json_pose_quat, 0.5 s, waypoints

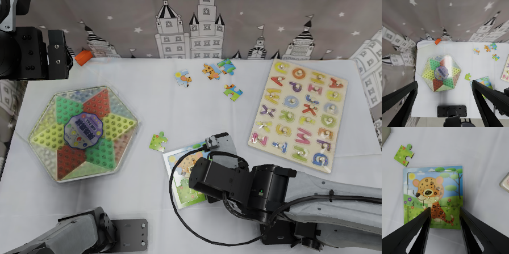R 129 -33 45, 38 20 -90, 27 -96 -10, 52. L 271 271 314, 47 0 -88, 0 -100 0, 98. Camera 10 38 684, 35 -3 -94, -4 -100 1
{"right": {"position": [0.129, -0.033, 0.045], "rotation": [0.078, -0.967, -0.122, -0.209], "gripper": 0.052}, "left": {"position": [0.271, 0.271, 0.314], "rotation": [0.002, 0.970, 0.001, 0.243], "gripper": 0.098}}

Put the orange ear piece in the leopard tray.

{"right": {"position": [0.168, -0.030, 0.078], "rotation": [0.097, -0.964, -0.117, -0.217]}}
